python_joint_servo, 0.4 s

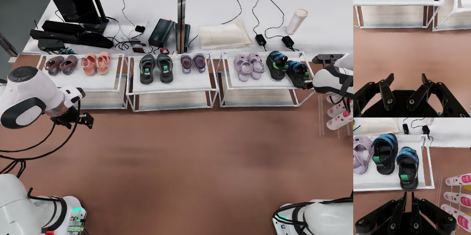R joints -10 1 0 -130 6 151 -16, 595 -623 234, 35 -1 -94, 3 -100 3, 18. L joints -49 -40 32 -155 22 117 -35, 335 438 253, 0 0 -100, 4 -100 0, 83. Camera 6 6 1012, 46 2 -89, 3 -100 0
right.servo_j([-0.177, 0.018, -0.002, -2.275, 0.100, 2.628, -0.274])
right.gripper.move(0.018)
left.servo_j([-0.862, -0.707, 0.556, -2.704, 0.376, 2.036, -0.616])
left.gripper.move(0.083)

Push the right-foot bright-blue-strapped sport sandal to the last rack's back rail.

right.servo_j([-0.175, 0.051, 0.004, -2.249, 0.182, 2.678, -0.346])
right.gripper.move(0.000)
left.gripper.move(0.084)
